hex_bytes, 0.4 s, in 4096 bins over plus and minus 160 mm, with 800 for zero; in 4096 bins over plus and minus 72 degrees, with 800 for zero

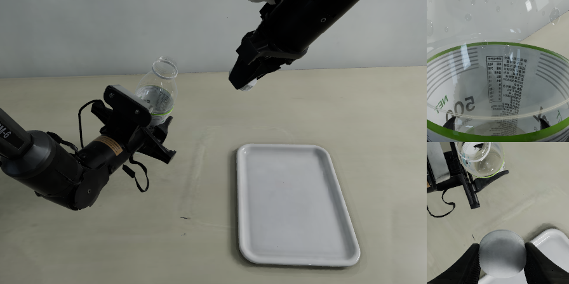R 47 220 355, -53 83 19, 60 21 77, 38. L -115 362 438, 36 19 91, 82 39 -41, 55. Camera 470, 0 71 71, 100 0 0

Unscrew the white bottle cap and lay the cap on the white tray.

5B890986B7A16FE7FDFFF7C57FD88A7FA807720D61
